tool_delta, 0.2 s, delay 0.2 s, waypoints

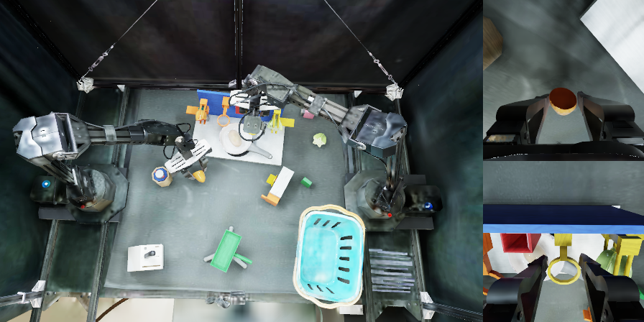R 47 891 441, 0 100 0, 99 0 -12, 35. L -142 1000 271, 15 96 -22, 81 1 58, 35. Camera 1043, 1 95 30, 100 -1 0

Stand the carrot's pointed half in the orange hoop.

R499502457501500500501 L503494453491513517465
